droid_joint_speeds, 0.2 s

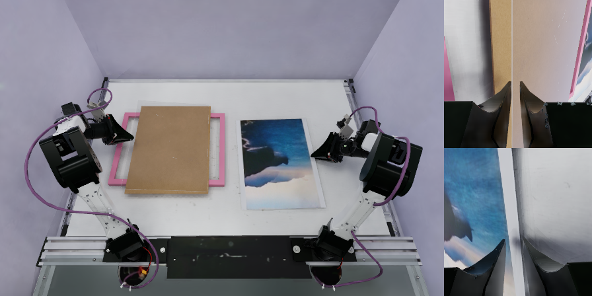R joints -26 111 61 -26 -47 -6, 351 -343 21, 47 58 -66, -4 -73 -68, 18. L joints 29 120 85 -42 54 8, 407 381 68, 51 -64 -58, 2 -67 74, 8. Camera -156 28 934, 51 0 -86, 0 -100 0

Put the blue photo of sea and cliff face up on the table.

[-0.03, -0.07, 0.19, -0.33, 0.02, -0.09, 0.80, 0.00, 0.00, 0.00, 0.00, 0.00, 0.00, 1.00]
